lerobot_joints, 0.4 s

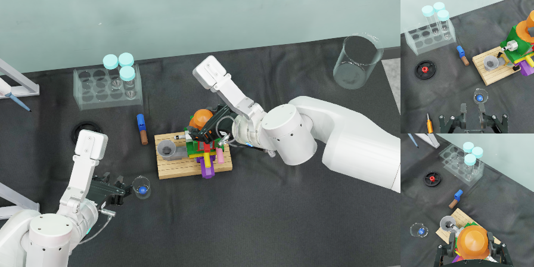R joints 88 32 -100 -92 103 32 -20, 547 13 195, 53 48 -70, 67 -74 -1, 50. L joints -14 62 23 -125 -90 50 33, 447 203 173, 66 -27 -71, -38 -92 -1, 19. Camera 86 69 1083, 44 -5 -90, -11 -99 0
{"right_j1.pos": 88.0, "right_j2.pos": 32.1, "right_j3.pos": -99.6, "right_j4.pos": -92.3, "right_j5.pos": 102.7, "right_j6.pos": 32.4, "right_j7.pos": -19.9, "right_grip.pos": 71, "left_j1.pos": -13.6, "left_j2.pos": 62.4, "left_j3.pos": 22.8, "left_j4.pos": -124.8, "left_j5.pos": -89.6, "left_j6.pos": 50.4, "left_j7.pos": 32.6, "left_grip.pos": 28}

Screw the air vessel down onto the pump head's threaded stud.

{"right_j1.pos": 91.4, "right_j2.pos": 32.3, "right_j3.pos": -104.3, "right_j4.pos": -83.5, "right_j5.pos": 86.2, "right_j6.pos": 31.3, "right_j7.pos": 9.9, "right_grip.pos": 72, "left_j1.pos": -13.6, "left_j2.pos": 62.4, "left_j3.pos": 22.8, "left_j4.pos": -124.8, "left_j5.pos": -89.6, "left_j6.pos": 50.4, "left_j7.pos": 32.6, "left_grip.pos": 27}
